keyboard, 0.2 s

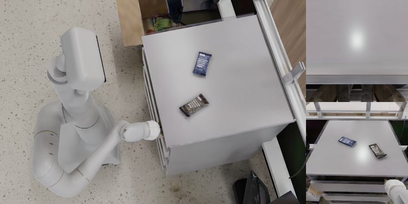R 87 1864 500, 82 54 18, 21 0 -98, 0. Camera 1769, 0 94 33, 100 0 0

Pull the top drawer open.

> d4 f2 w1
